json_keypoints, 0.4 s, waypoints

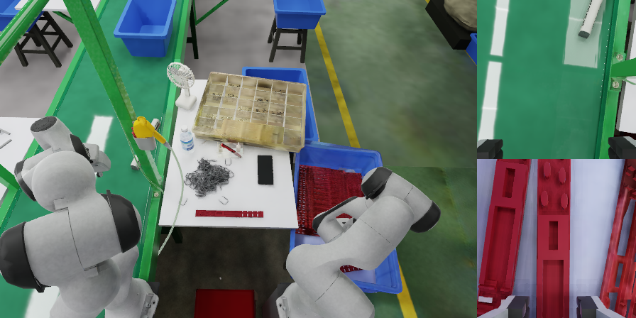R 273 -552 -168, 1 1 -100, 100 7 1, 35. L 364 487 272, 0 0 -100, 18 -98 0, 78. Camera -146 -46 1158, 56 -1 -83, 2 -100 3
{"right": {"points": [272.5, -553.0, -48.0, 246.0, -554.2, -168.2, 300.6, -550.1, -167.8]}, "left": {"points": [364.5, 487.4, 392.4, 373.2, 439.2, 272.4, 355.7, 535.6, 272.4]}}

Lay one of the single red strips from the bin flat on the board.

{"right": {"points": [271.9, -555.2, -59.5, 245.3, -556.9, -179.7, 299.9, -553.0, -179.4]}, "left": {"points": [364.4, 487.4, 392.4, 373.1, 439.3, 272.4, 355.4, 535.7, 272.5]}}
